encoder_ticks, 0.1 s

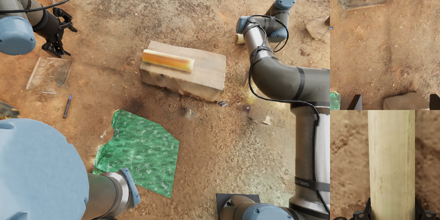R joints -96 -165 -29 -55 89 74, 954 -520 35, 33 -9 -94, -94 -16 -31, 52. L joints -61 -90 -104 -61 75 -49, 572 365 346, 36 -8 -93, 90 -22 36, 87. Camera 82 -8 834, 42 3 -91, 3 -100 -2
953,171,1713,1418,3055,2896,52,1355,1025,860,1353,2907,1493,87

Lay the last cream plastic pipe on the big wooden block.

953,185,1716,1405,3055,2896,12,1355,1025,860,1353,2907,1493,88
